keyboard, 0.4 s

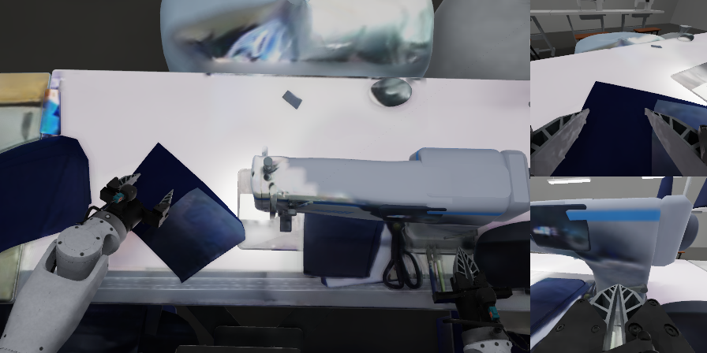R 381 1003 156, -6 23 97, 100 0 6, 0. L -244 1085 314, 36 59 72, 90 -1 -44, 82. Camera 1112, 0 95 30, 100 0 0

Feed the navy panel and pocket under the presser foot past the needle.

L> d5 f1 w11 e16
